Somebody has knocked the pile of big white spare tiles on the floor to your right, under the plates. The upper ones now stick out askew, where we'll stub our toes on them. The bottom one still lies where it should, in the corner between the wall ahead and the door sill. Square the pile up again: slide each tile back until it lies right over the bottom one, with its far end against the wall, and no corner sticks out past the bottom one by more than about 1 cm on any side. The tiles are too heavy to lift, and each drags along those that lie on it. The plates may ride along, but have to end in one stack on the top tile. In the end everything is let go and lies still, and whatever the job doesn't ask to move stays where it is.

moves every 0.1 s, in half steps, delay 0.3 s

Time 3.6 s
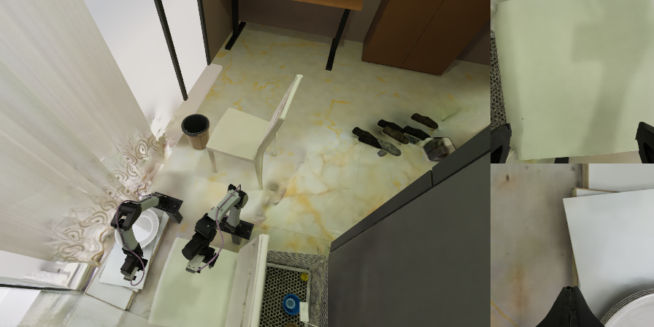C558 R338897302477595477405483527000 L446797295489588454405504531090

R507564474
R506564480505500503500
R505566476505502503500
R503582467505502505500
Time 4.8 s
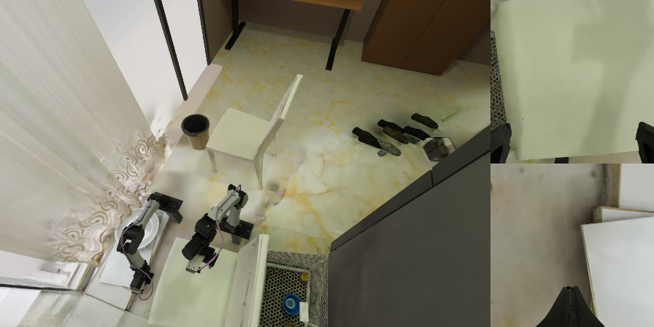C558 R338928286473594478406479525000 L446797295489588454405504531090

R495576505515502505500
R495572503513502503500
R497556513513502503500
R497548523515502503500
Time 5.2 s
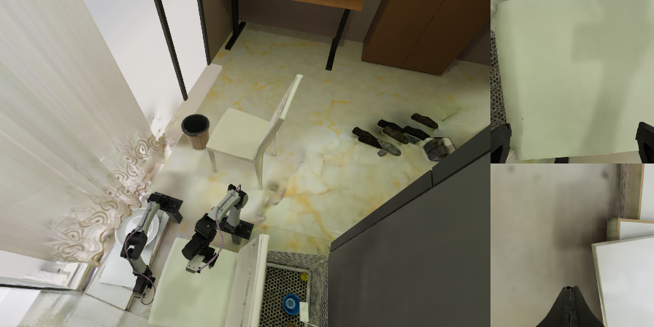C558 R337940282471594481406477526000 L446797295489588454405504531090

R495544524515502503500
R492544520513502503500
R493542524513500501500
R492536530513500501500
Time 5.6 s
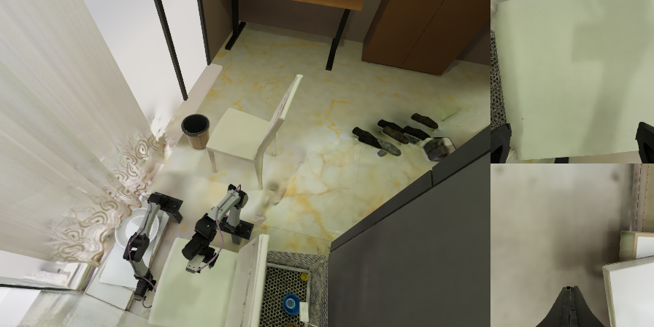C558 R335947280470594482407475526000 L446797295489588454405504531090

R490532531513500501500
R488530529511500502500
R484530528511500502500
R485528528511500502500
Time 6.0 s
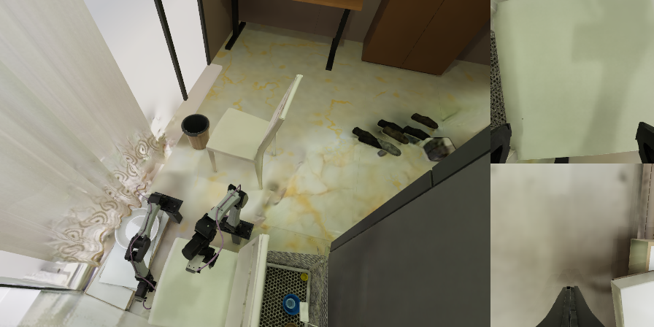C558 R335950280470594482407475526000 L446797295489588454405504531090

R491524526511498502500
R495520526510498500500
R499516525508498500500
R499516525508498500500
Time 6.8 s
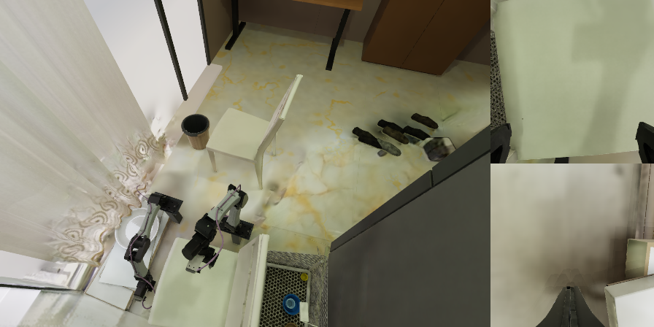C558 R333952281470594484407474525000 L446797295489588454405504531090

hold
R499496494
R498496492
R499496494
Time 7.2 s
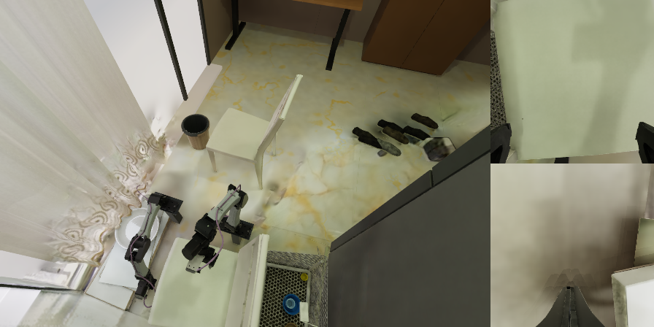C558 R333954284470594487407473524000 L446797295489588454405504531090

R499496494
R499498496
R499498496
R499498496
hold
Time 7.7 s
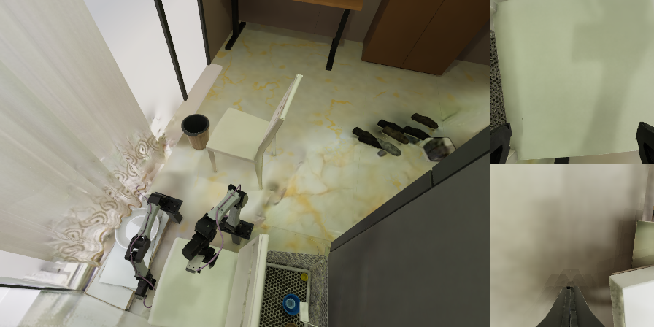C558 R333954284469594487407473524000 L446797295489588454405504531090

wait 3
R494496501
R487496505500502502500
R481494508
R478492511503502503500
R478492513
R479492515505502505500
R475492518506504507500
R466490522506506509500
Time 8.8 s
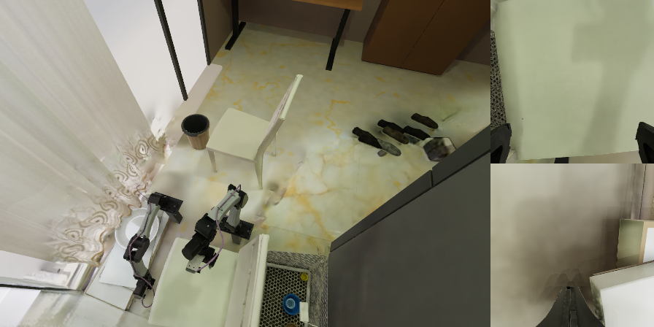C558 R330954285469594488407472525000 L446797295489588454405504531090

R460490525508508510500
R453492530509508512500
R448492534509510512500
R442490537509512514500
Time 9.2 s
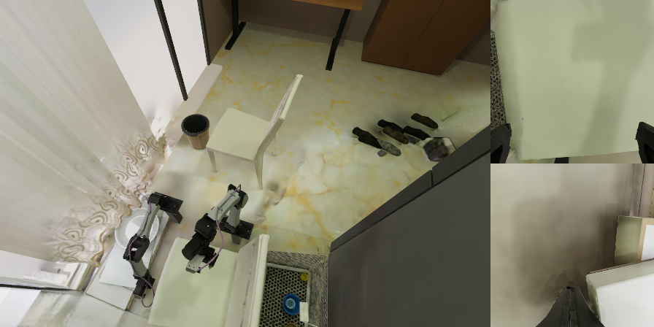C558 R330954286469594489407472524000 L446797295489588454405504531090

R437490540509514514500
R430490544510514516500
R426490545510516516500
R420488546510518516500
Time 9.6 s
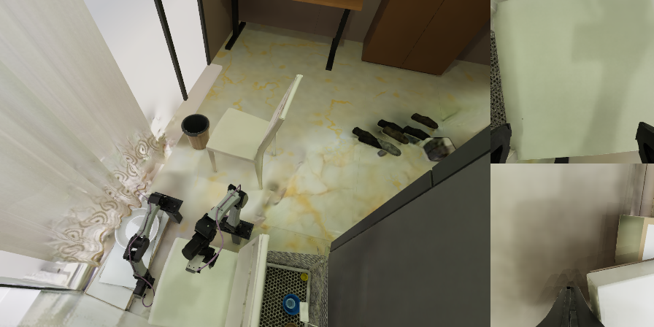C558 R330954286468594489407471522000 L446797295489588454405504531090

R414486547510520518500
R411486550510520518500
R409486550510520520500
R409486552510520520500
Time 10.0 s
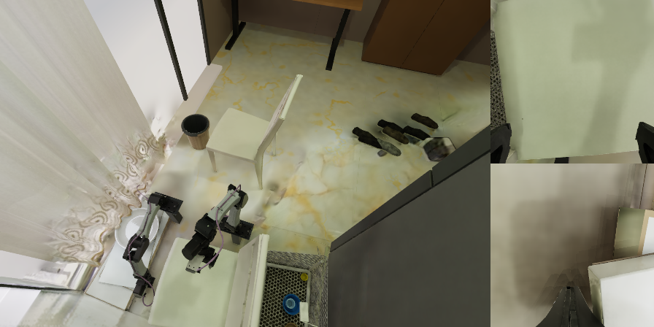C558 R328955288468594490407471521000 L446797295489588454405504531090

R433484531505516515500
R452482514503512512500
R460482506500510508500
R469482500497510507500
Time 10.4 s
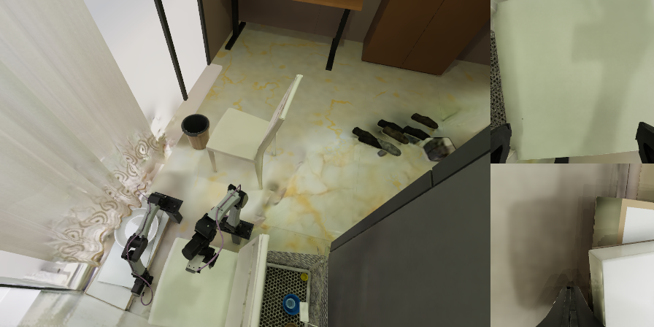C558 R326955289468594491407471522000 L446797295489588454405504531090

R474482495495508505500
R479480490495506503500
R485480487494506501500
R489480486494506499500
R494480481491504498500
R497480478491504498500
R501480475491502496500
R501480475491502498500
R501480475491502498500
R501478475491502498500
R501480475491502498500
R501480475491502498500
R499480478491502498500
R499480478493502497500
R499484484
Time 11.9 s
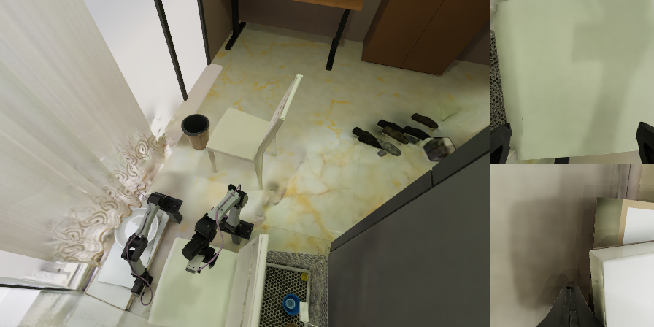C558 R327955288469595490407472523000 L446797295489588454405504531090

R499492494
hold
R500506508
R502506508
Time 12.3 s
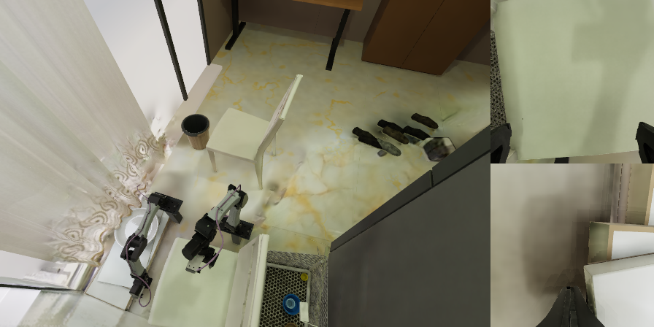C558 R326952285470594487407473524000 L446797295489588454405504531090

R502504508
R501504506
R501504506
R501504506
R501504504
R501504504
R501504504
R525496519505500505500
R548488535508502509500
R549484537508502510500
R542480534505502513500
R523480538501504516500
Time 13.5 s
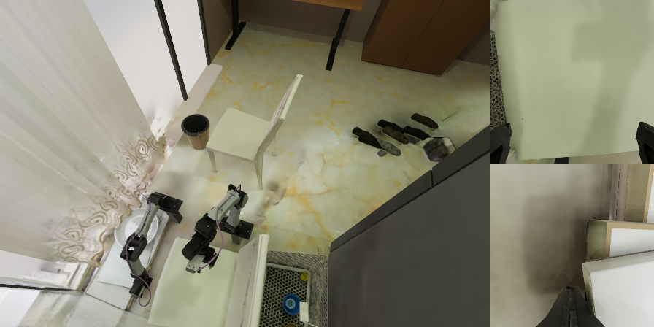C558 R328953290470595491407472524000 L446797295489588454405504531090

R509482553503506516500
R509488561504508518514
R513492563504506518507
R517490560504504518500
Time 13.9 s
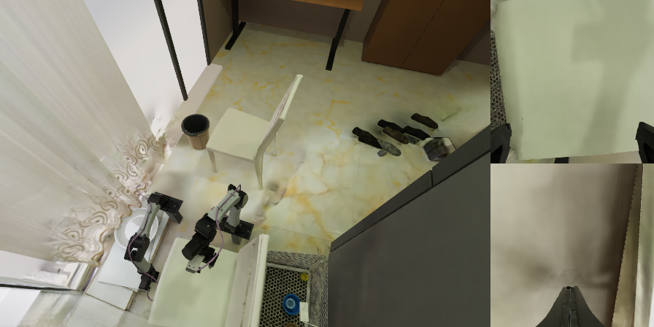C558 R336952300466594497408467522000 L446797295489588454405504531090

R517490558502504518500
R515490558502504518500
R512490557502506518500
R515492560502506518507
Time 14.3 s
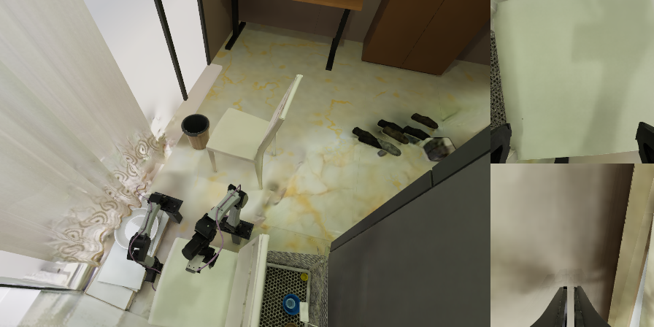C558 R339953315461592505411461521004 L446797295489588454405504531090

R513492563504506518507
R514492565504504518505
R513494569506504517505
R514498573506506519505
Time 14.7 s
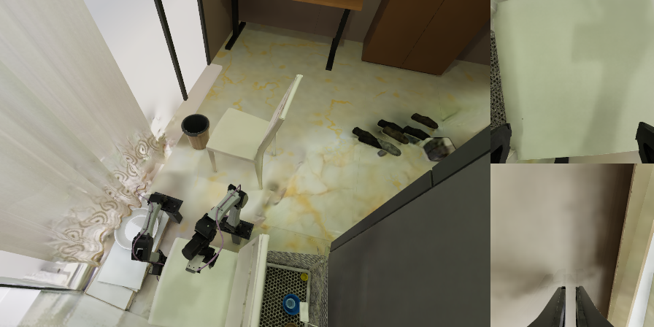C558 R343952328455589510414454521010 L446797295489588454405504531090

R510500565506506517500
R507504572506504517500
R502508587507504515500
R499512600510502516500
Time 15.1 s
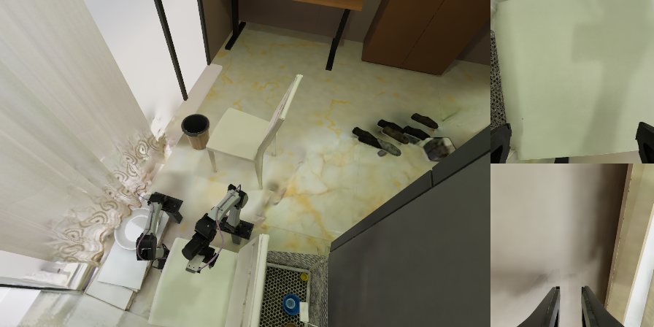C558 R346951337451586513417449521015 L446797295489588454405504531090

R496514603512502516500
R494512585509502514500
R487508554504500511500
R481506535504500509500
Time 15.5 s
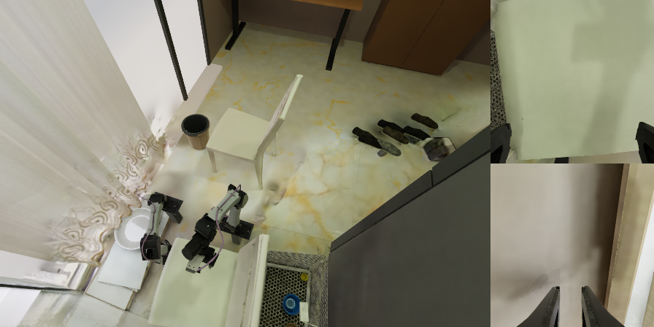C558 R348952347447584516419445521015 L446797295489588454405504531090

R475504528504498507500
R472504531506498507500
R471506535508498507500
R473506536510496508500
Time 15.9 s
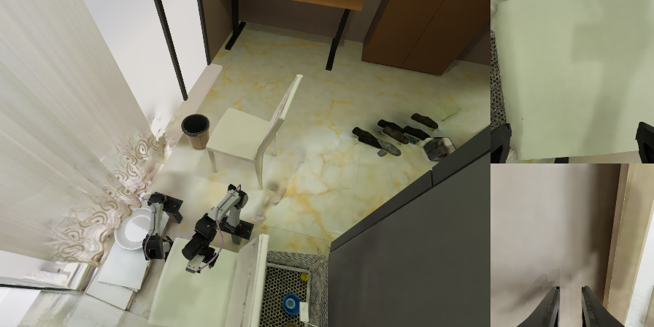C558 R348953350446583515420444523015 L446797295489588454405504531090

R477510536510494508500
R481510535512494508500
R483512534511494506500
R484512530510494506500
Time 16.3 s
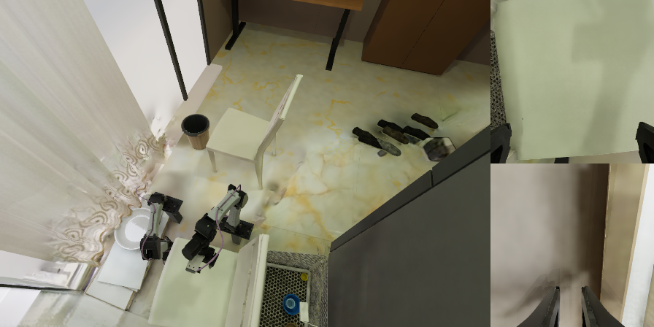C558 R345953350446583515421444525015 L446797295489588454405504531090

R487512527510494506500
R489514527510496506500
R491514526510496506500
R492514528510496506500
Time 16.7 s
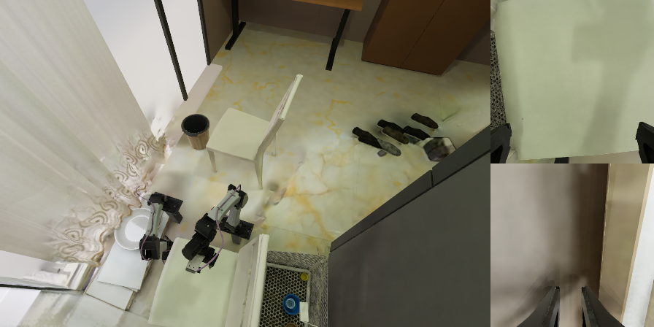C558 R344955351446583516421444524015 L446797295489588454405504531090

R493510532510496506500
R493508534510496506500
R493510534511496504500
R493510534511498504500
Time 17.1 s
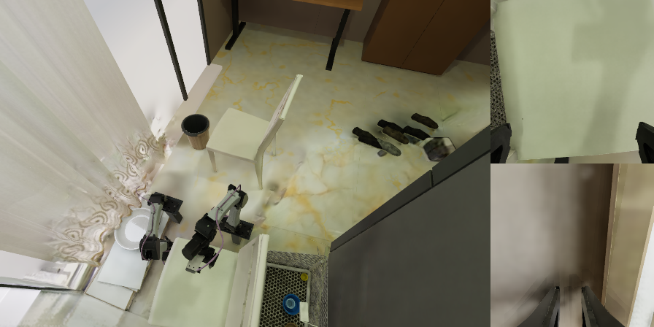C558 R343956350445582515421443524015 L446797295489588454405504531090

R495510534511498504500
R497510533509498502500
R500508531508498498500
R504508526507500496500
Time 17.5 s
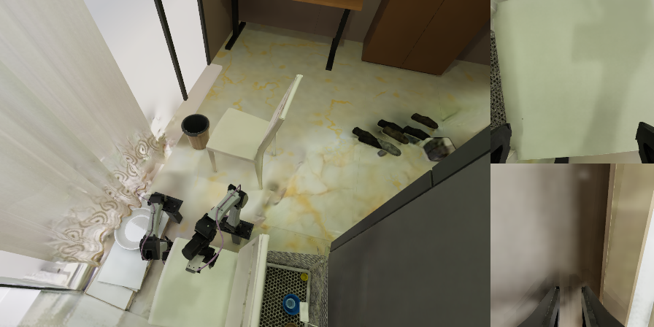C558 R342955351443581515423441523015 L446797295489588454405504531090

R504508526507502494500
R504508526505502497500
R503508524505502497500
R503508524505502497500
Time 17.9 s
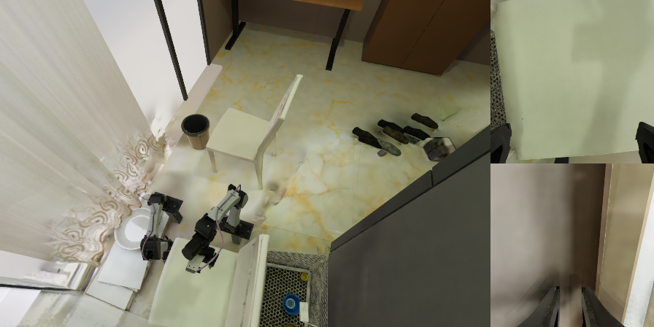C558 R342955351441580514423439521015 L446797295489588454405504531090

R503508524507502494500
R504508526507504494500
R503508524507504494500
R503508524505504495500
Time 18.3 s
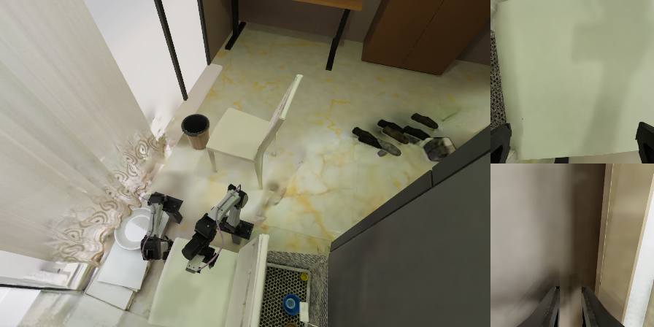C558 R342955351441579514423439520015 L446797295489588454405504531090

R503508524507504494500
R503508524507504494500
R497512523503504497500
R490516521500506500500
R487520525500508500506
R486524532500510500506
R485526534500510500509
R482528539500512498509
R482528539500512498511
R481528537500512498509
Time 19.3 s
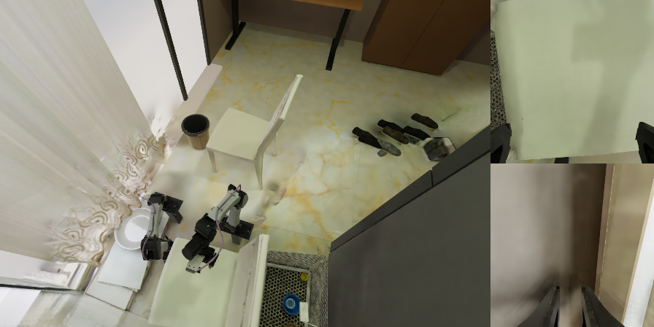C558 R342955351440579514424439520016 L446797295489588454405504531090

R481528537500512498511
R481528537499512496510
R479526537499512496512
R481528535499512496510
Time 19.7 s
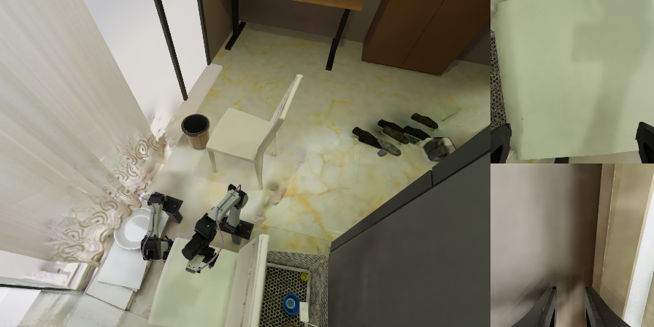C558 R341955351439578514424438520020 L446797295489588454405504531090

R481526535499514496512
R481526535499514496510
R481526535499514496512
R480526533499514496510
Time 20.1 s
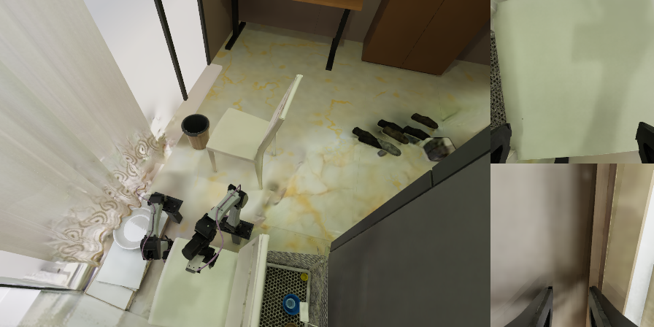C558 R341955352439578513424437519026 L446797295489588454405504531090

R480526533499514496512
R482526532499514496511
R482526532497514497513
R482526532497514497511
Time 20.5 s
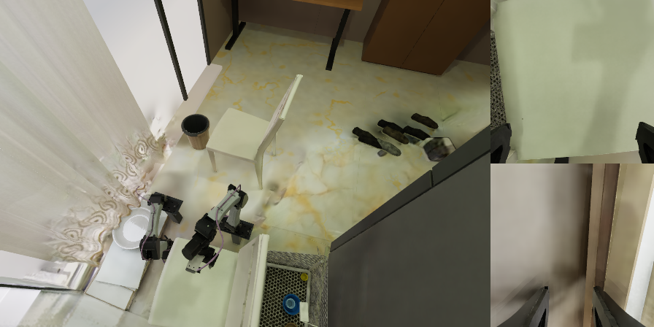C558 R340954352439578514424438519032 L446797295489588454405504531090

R484528530497514497509
R486528532497514497507
R492520520499510496500
R498510511499506496500
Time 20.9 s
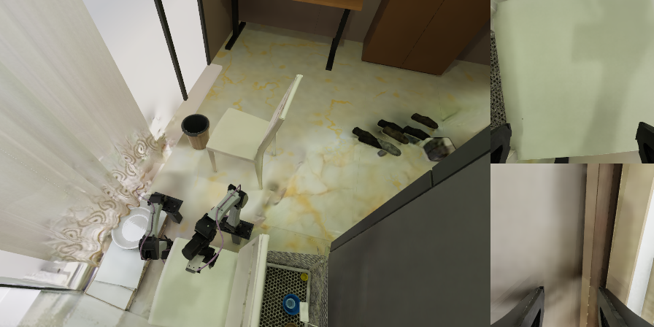C558 R339954352439578514424437519038 L446797295489588454405504531090

R498510511499506496500
R498510511499508496500
R498510511499508496500
R496510511499508496500
R496510511499508496500
R496512511499508496500
R498510511499508496500
R496510511499508496500
R496512511499508496500
R498512511499508496500
R498510511499508496500
R496510511499508496500
R496510511499508496500
R503506505500504498500
R508500498500500500500
R516492497
R521484493
R523448493501506484496
R527410492500510469495
R519366484494510462500
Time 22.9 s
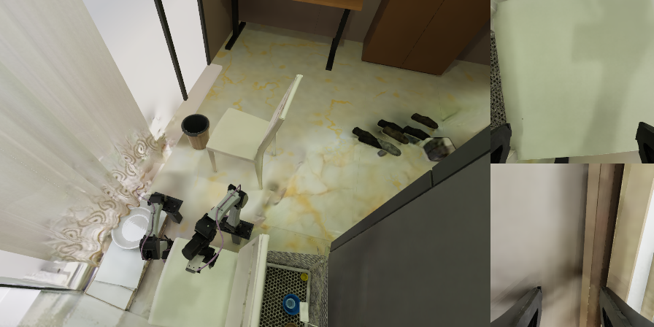C558 R340953352438577513425436518043 L446797295489588454405504531090

R511348457482508463500
R501346449474504465461
R499350457474502465461
R488352474477500468484
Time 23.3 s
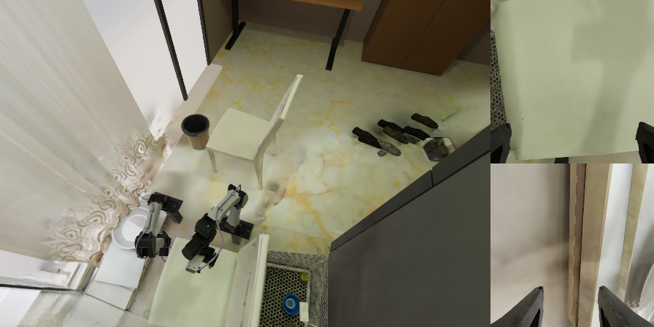C558 R343937357453586520417449522038 L446797295489588454405504531090

R479354486480500472500
R466358505484502475500
R458362521491502477500
R455366538495500478500
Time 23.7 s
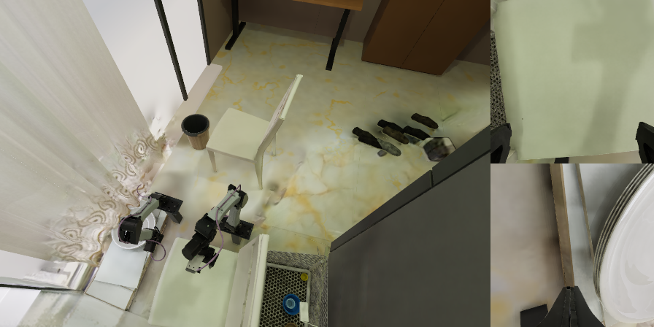C558 R341913355469594511411467532000 L446797295489588454405504531090

R456366544497498478500
R463366555499496476500
R468368562501496475500
R472374571499498476500
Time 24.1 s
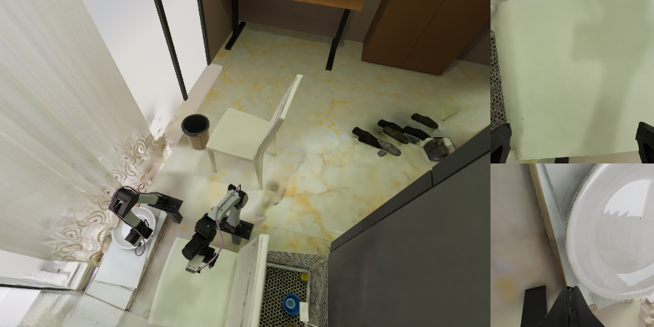C558 R331892359478597505412478542000 L446797295489588454405504531090

R477380585499502476500
R491406592499504478500
R502426587498504482500
R509440580497502484500
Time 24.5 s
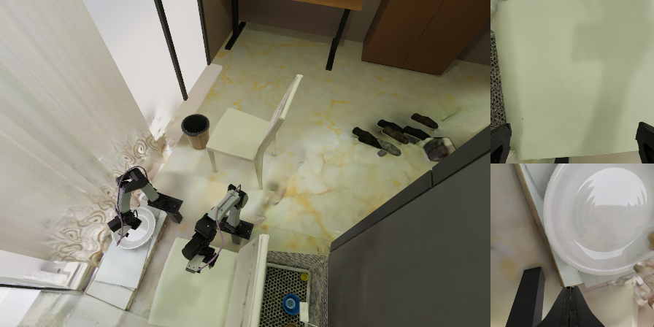C558 R321873370487599505414487549000 L446797295489588454405504531090

R507452554494498491500
R499454551493502497500
R498456558492508502500
R495454573493514504500
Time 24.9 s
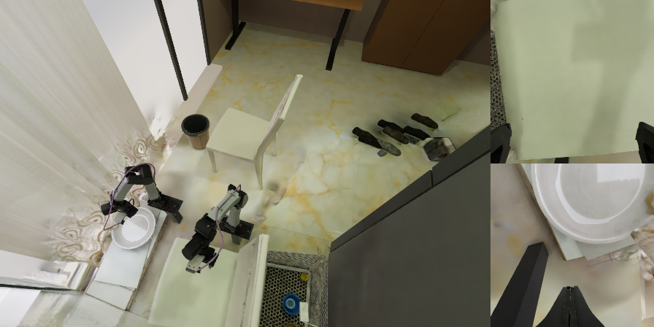C558 R321866385499600506418496558000 L446797295489588454405504531090

R493460553495510507500
R499466551498510509500
R504470558498512509500
R506470576498522509500
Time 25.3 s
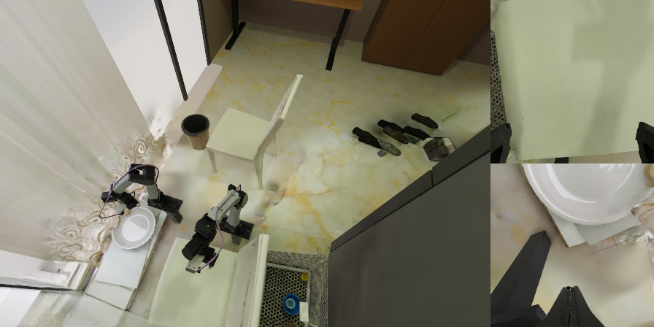C558 R322862396503600504425499566000 L446797295489588454405504531090

R506474556500514508500
R509478553500514508500
R513478561500516510500
R519478578502526510500
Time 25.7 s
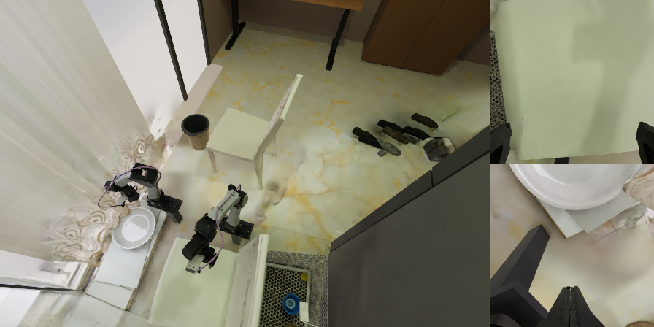C558 R324861407504600503435500576000 L446797295489588454405504531090

R525480578502526510500
R529482576504524509500
R528484574504522509500
R524494573504524509500
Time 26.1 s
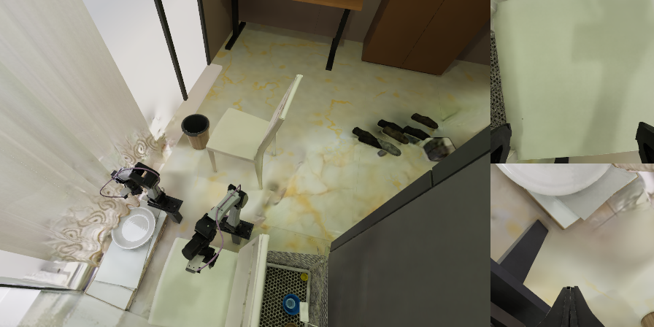C558 R328861418504600501448501586000 L446797295489588454405504531090

R521504577504524507500
R510508576506524509500
R498520578506522511500
R490530578509524512500
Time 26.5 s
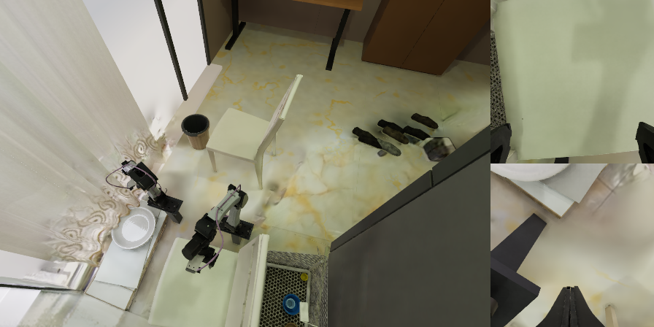C558 R336863429506600498466504594000 L446797295489588454405504531090

R487540581509526512500
R482524567511518512500
R479530562511520512500
R477540556509526512500
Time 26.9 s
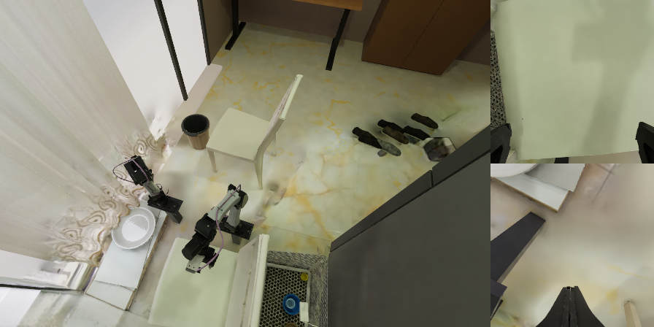C558 R340870437507600493482508598000 L446797295489588454405504531090

R482552551504530509500
R483560534502534508500
R477562525502534508500
R477566515502534508500
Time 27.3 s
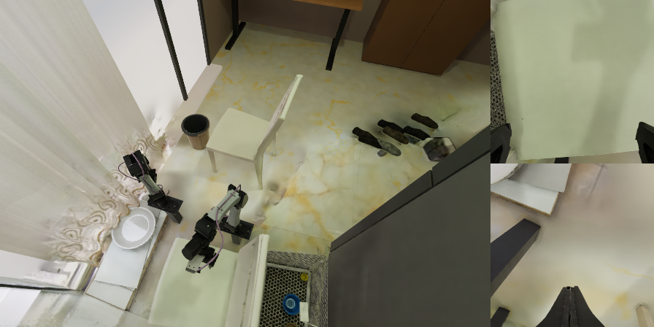C558 R341880442507599489493511599000 L446797295489588454405504531090

R479570507499534506500
R480570502497536507500
R481572498497536505500
R480546504501528506500
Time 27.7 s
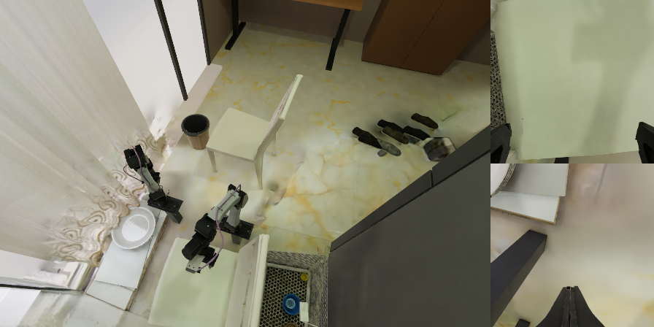C558 R341893441507598482509517598000 L446797295489588454405504531090

R477546507501528506500
R471550508502530508500
R473568498495534505500
R476544501497526507500
